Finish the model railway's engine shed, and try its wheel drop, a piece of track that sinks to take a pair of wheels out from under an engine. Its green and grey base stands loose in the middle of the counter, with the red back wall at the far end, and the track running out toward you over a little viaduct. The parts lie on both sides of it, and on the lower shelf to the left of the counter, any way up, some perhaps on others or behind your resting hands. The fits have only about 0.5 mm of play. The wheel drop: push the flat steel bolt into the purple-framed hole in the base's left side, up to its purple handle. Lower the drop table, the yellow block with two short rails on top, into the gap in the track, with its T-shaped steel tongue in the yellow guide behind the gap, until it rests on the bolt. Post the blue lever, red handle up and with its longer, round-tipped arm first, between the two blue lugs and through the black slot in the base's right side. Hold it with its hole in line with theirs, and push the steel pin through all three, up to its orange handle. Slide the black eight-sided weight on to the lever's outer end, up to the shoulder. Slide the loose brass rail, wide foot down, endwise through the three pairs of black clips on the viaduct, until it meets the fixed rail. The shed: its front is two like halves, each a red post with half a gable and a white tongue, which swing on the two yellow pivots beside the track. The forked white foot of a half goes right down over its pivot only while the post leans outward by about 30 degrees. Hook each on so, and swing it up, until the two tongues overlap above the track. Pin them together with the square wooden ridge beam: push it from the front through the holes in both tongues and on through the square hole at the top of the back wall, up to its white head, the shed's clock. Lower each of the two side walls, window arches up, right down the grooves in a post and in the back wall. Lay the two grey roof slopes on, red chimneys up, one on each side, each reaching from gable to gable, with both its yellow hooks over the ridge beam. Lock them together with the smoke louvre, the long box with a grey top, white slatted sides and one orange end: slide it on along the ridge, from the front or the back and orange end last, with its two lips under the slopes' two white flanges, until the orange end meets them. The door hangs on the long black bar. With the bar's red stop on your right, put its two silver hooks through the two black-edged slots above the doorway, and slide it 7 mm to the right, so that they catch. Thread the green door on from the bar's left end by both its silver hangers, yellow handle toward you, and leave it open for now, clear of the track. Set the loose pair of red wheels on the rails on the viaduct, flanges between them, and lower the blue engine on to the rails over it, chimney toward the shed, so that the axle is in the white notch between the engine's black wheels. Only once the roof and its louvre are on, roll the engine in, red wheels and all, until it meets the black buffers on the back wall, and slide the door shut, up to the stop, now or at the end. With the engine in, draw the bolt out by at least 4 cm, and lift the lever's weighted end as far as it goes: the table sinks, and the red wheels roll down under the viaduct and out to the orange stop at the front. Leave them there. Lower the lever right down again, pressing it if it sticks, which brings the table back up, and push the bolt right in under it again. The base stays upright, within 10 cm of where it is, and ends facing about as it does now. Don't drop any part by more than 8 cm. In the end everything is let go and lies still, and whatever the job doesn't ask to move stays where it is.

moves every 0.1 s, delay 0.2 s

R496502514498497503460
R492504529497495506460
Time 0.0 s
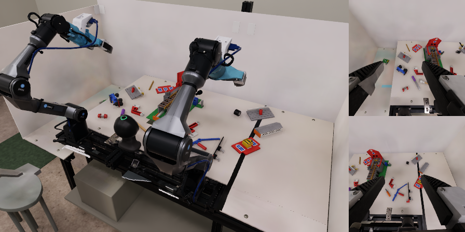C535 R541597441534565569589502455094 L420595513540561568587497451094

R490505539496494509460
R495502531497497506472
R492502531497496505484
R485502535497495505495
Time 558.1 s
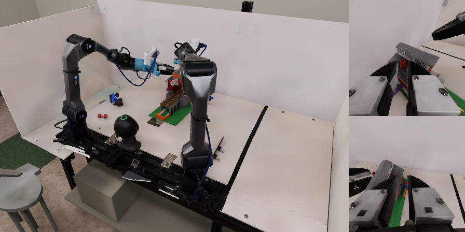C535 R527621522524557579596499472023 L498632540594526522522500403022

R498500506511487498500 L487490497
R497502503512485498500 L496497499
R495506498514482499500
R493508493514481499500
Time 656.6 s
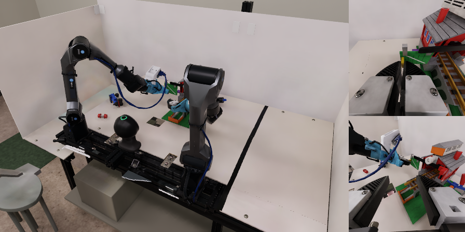C535 R503642486451525584586500550070 L487654529546550573584501446005

L510495497502501498496
L511494497503501498496
L511494497503501498496
L512493497503501497496
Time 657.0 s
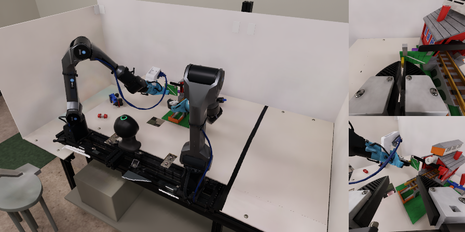C535 R503642486451525584586500550070 L487655529545551573585500447005

L512492498502501497496
L511491498502502497496
L511490498502502498496
L510489498502501497496
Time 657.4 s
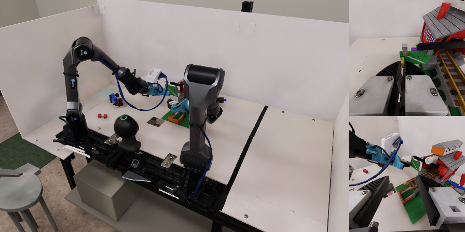C535 R503642486451525584586500550070 L488656528545550574585500448005

L510490498502502497496
L510490497502501497496
L508492497502501498496
L508493497
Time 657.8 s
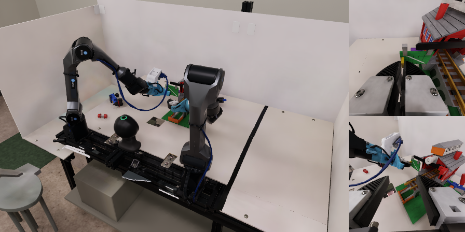C535 R503642486451525584586500550070 L488656528545550574585501447005

L508494497
L508494497
L508494498
L508494499
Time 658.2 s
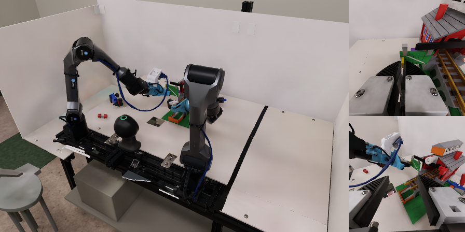C535 R503642486451525584586500550070 L488656528545549574585502447005

L508495498
L508495498
L508495498
L508495498
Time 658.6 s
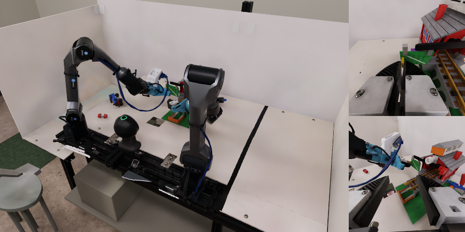C535 R503642486451525584586500550070 L488655529545549575585502447005

L508495497499501497496
L508495497499501497496
L508494497499501497496
L508494496
L507494496
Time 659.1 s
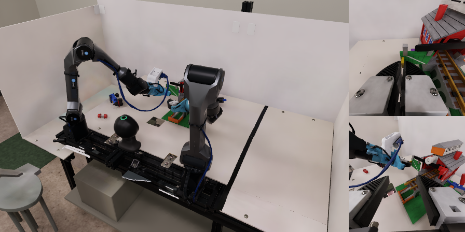C535 R503642486451525584586500550070 L488655529545549575585502448005

L507495495
L507495495
L507496495
L508495495
L509495494
L511494494499501497496
L512494493499502498496
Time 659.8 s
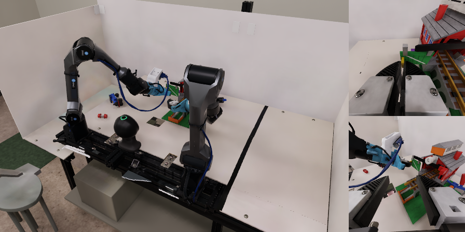C535 R503642486451525584586500550070 L488655529545549575585503448005

L512494493499502498496
L511494494499502497496
L511494494499502497496
L510494494499502496496
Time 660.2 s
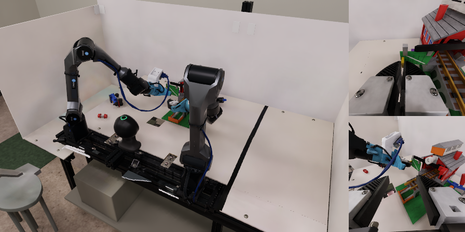C535 R503642486451525584586500550070 L489655529543549576586503449005

L510494494499502496496
L510494494499502496496
L510494494499502497496
L510494494499503497496
L511494494500503497496
L510494494499502497496
L510494494499502496496
L510494494499503497496
L510494494499502496496
L508494496500502496496
L505493498500501495496
L505493498500501495496
L503493498500501495496
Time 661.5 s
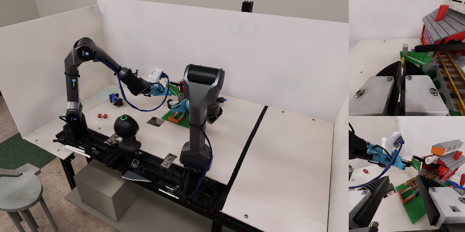C535 R503642486451525584586500550070 L489655529543549576586503449005

L501493499500501495496
L501493499500501496496
L502493499500501496496
L502493499500501497496
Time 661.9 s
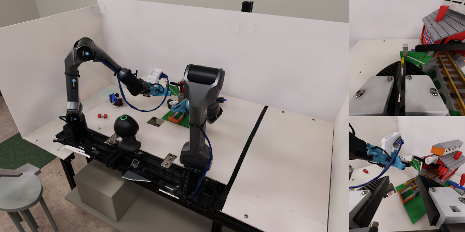C535 R503642486451525584586500550070 L488655529544548576586502449005

L501493499500501497496
L502493499500501497496
L502492499500500497496
L501493499
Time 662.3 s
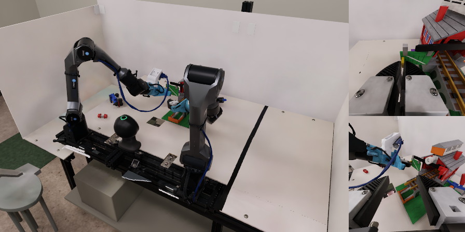C535 R503642486451525584586500550070 L489655529545548576586501449005

L501494499
L501495499
L498499502
L493505505501498503496
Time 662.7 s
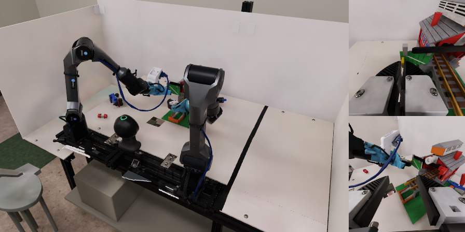C535 R503642486451525584586500550070 L491653528548546575585498447005

L492506505501498503496
L493506504501498503496
L494507503
L495508502501499502496
L495508502
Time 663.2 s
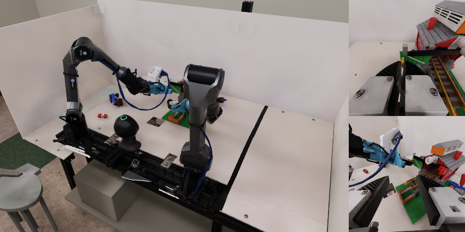C535 R503642486451525584586500550070 L491652527549545575584497446005

L496509501501500502496
L496509501
L497508501
L497507501
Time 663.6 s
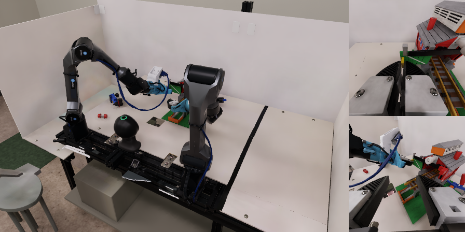C535 R503642486451525584586500550070 L491652527549544575584498446005

L496506500
L496507499
L496507499
L496508499
L496509498
L496509499
L496510500
L497510500
L497511500
L498510501
L498509501
L498508501
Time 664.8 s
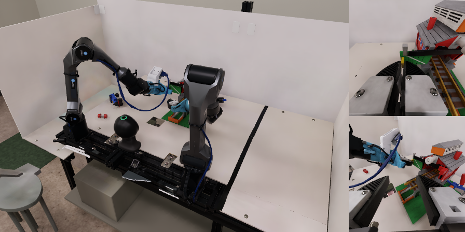C535 R503642486451525584586500550070 L491652527549544575584498446005

L498506501
L499505501
L499505500
L499504499
L498504499
L498505498
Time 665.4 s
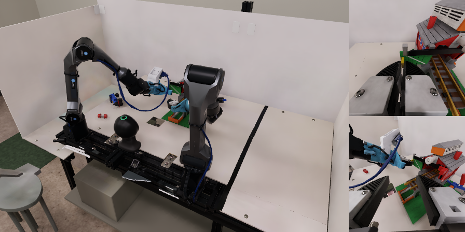C535 R503642486451525584586500550070 L491652527549544575584499446005

L498505498499499501496
L498506497
L498507497
L500506497
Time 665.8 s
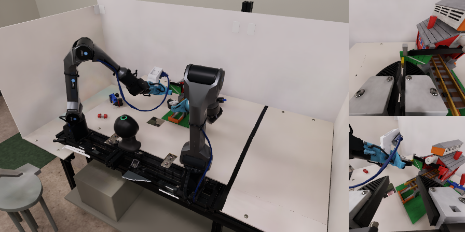C535 R503642486451525584586500550070 L491652527549545575584499446005

L501506497
L502505497
L504505497
L504505497
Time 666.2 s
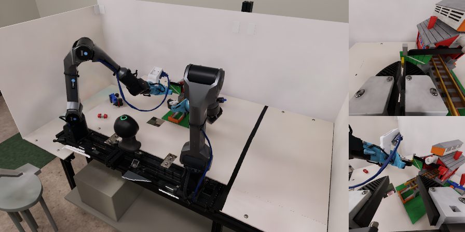C535 R503642486451525584586500550070 L491652527548545575585498447005

L503504498
L502504498
L502504498
L502504498
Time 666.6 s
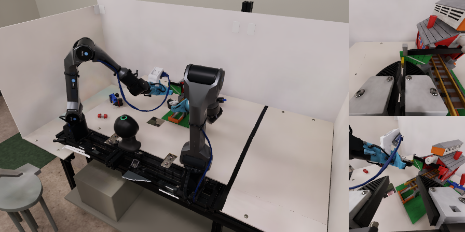C535 R503642486451525584586500550070 L492653527548545575585498447005

L502504498
L502504499
L501503499
L500502499
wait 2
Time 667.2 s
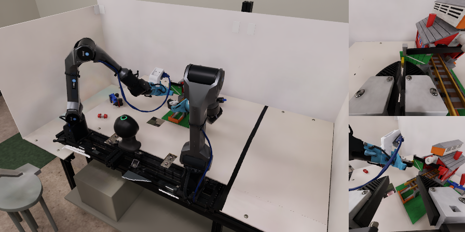C535 R503642486451525584586500550070 L492653527548545575585499447005

L501501499
L504500498501501500496
L505499497
L506498496
L505498497
L504498497
L503498498
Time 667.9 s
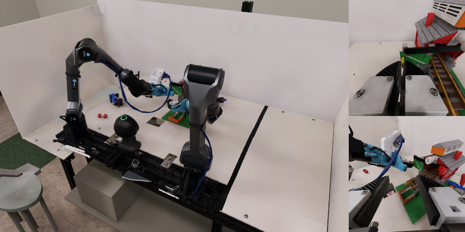C535 R503642486451525584586500550070 L493654526547545576585500447005

L503498498
L503498498
L503498498
L502498498
L502498499
L502499499
L501499499
L501499499
hold
L501499499500500499508
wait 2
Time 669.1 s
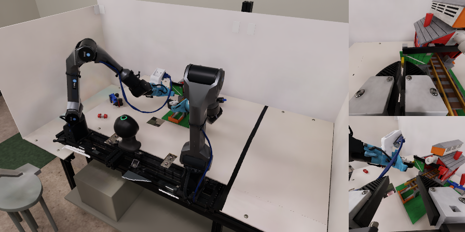C535 R503642486451525584586500550070 L494653526548545576585500447005

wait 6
L501499500
L502499500
L503499499
L504499498501500500500
L504499498
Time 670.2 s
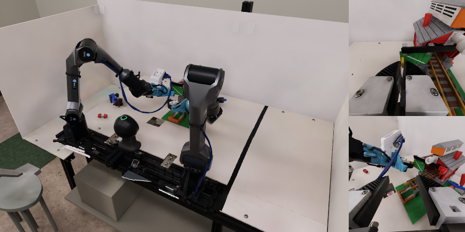C535 R503642486451525584586500550070 L494653525548545575585499447006

L504499499
L504499498
L504499498
L504499499
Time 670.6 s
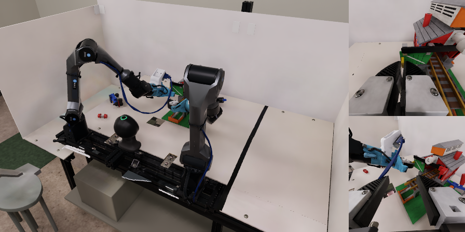C535 R503642486451525584586500550070 L494653525548544576585500447006

L503499499
L503499499
L502500499
hold
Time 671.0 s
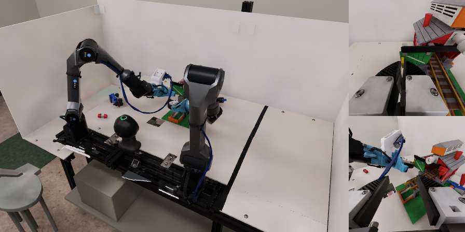C535 R503642486451525584586500550070 L494653525547544576585499448006

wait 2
L500501500
L499502501499500500500
L499503501
L498503502
L498503502
L498504502
L498504501
L498504501
L498503501
L498503501
